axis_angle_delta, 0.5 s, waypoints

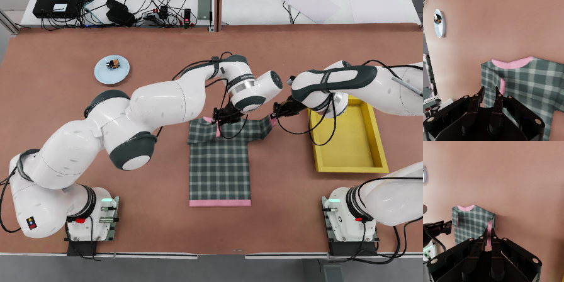R 361 -240 127, 0 45 -89, 1 -89 -45, 11. L 341 9 107, -4 54 -84, -2 -84 -54, 31. Camera -101 26 1038, 36 1 -93, 0 -100 -1

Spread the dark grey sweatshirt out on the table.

right position: 0.1 0.1 -0.2; rotation: -0.79 0.61 0.08 0.5; gripper: 0.0
left position: 1.1 -0.5 -0.9; rotation: 0.45 -0.89 0.02 2.6; gripper: 3.1
